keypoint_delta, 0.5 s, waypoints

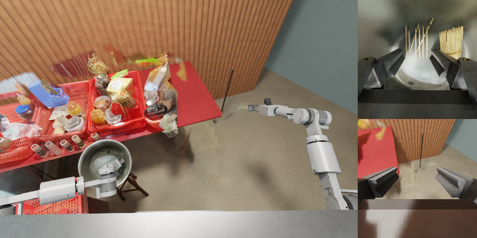R 428 728 649, -2 67 74, 100 0 3, 74. L -397 941 389, -30 86 40, -79 2 -61, 54. Base. Camera 946, -2 79 61, 100 2 0

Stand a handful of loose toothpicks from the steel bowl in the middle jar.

R500500500500500500500500500 L498502498502501502495502497 B500500499
